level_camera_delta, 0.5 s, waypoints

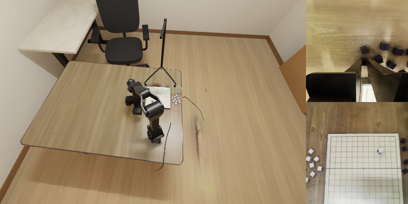R -98 849 428, -1 100 1, 4 0 100, 7. Camera 865, 0 88 48, 100 0 0

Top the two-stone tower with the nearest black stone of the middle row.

R501481499500500500496
